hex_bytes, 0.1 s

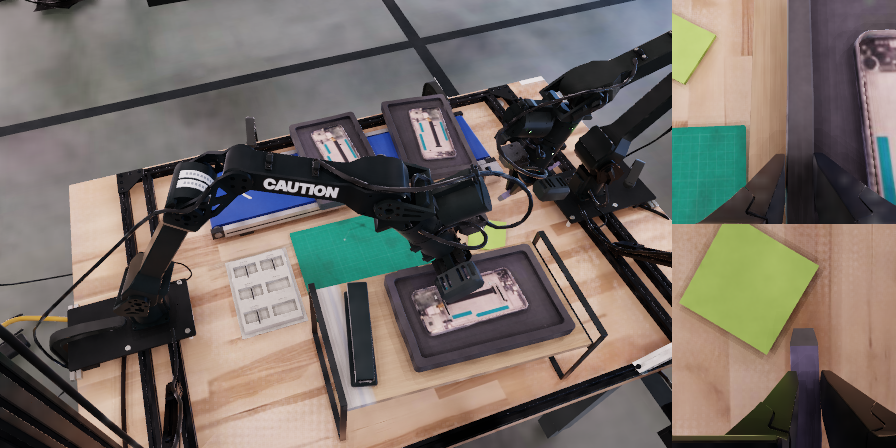R 355 798 688, -24 97 -7, -32 -1 95, 9. L 194 706 458, 54 83 14, 25 0 -97, 11. Camera 894, 0 80 60, 100 0 0

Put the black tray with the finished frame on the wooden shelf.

800800800800800800FFF7E77FF818800800800FFF
